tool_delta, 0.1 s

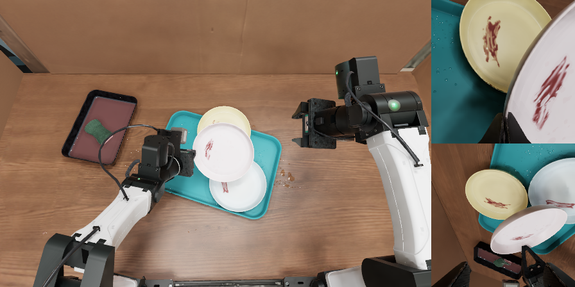R 199 562 288, -37 88 31, -2 33 -94, 52. L -59 748 298, 50 62 60, 86 -43 -28, 3. Camera 859, 1 91 40, 100 -1 0

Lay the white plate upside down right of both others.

R500500500500500500499 L499528497511521505497
